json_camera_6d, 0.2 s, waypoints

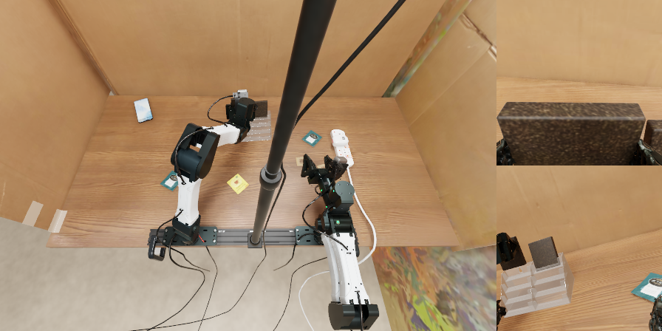R 251 -26 812, -16 -85 50, 92 5 38, 86. L -38 -267 985, -8 -64 76, 100 -6 6, 68. Camera 899, 1 -48 -88
{"right": {"position": [0.251, -0.026, 0.812], "rotation": [0.350, -0.520, -0.779, 0.924, 0.052, 0.380], "gripper": 0.086}, "left": {"position": [-0.038, -0.267, 0.985], "rotation": [-0.012, -0.764, -0.645, 0.996, -0.063, 0.057], "gripper": 0.068}}

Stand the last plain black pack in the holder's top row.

{"right": {"position": [0.251, -0.026, 0.812], "rotation": [0.349, -0.520, -0.780, 0.924, 0.052, 0.380], "gripper": 0.086}, "left": {"position": [-0.037, -0.269, 0.985], "rotation": [-0.018, -0.758, -0.652, 0.996, -0.067, 0.050], "gripper": 0.061}}
